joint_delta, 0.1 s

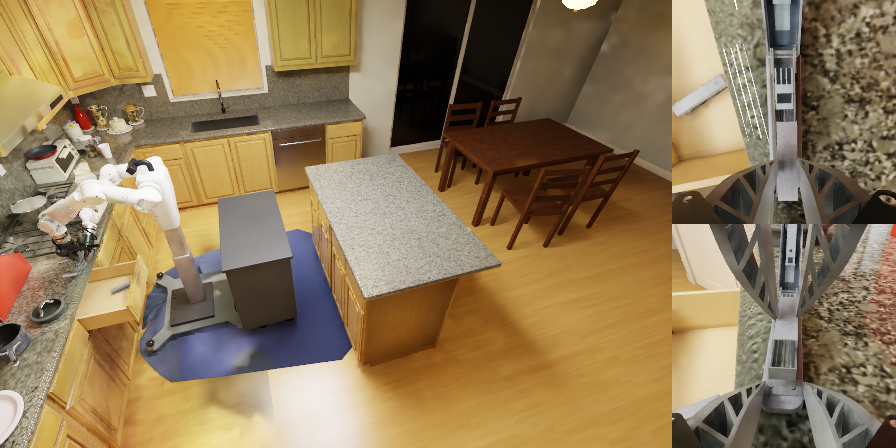R joints -3 -79 -25 -77 84 3 13, 442 259 7, 12 86 -50, 99 -14 -1, 27. L joints 133 62 -103 -85 127 2 58, 450 295 54, 1 1 -100, 98 -20 1, 11. Camera -608 2021 1444, -22 -74 -64, -96 28 0

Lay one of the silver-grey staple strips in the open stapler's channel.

R501501499499500503497473 L505500500501498497501493
